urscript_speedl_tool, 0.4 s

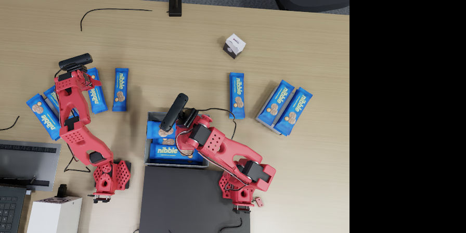R 9 550 100, -22 97 14, -3 14 -99, 36. L -285 653 269, -9 97 23, -95 -1 -31, 48. Camera 700, 0 97 25, 100 0 0

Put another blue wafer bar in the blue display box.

speedl(in_tool([0.024, 0.006, 0.120, -0.05, 0.11, 0.02]), a=5) # right
rq_move(192) # right
speedl(in_tool([0.007, 0.001, 0.032, 0.00, 0.01, 0.00]), a=5) # left
rq_move(149) # left
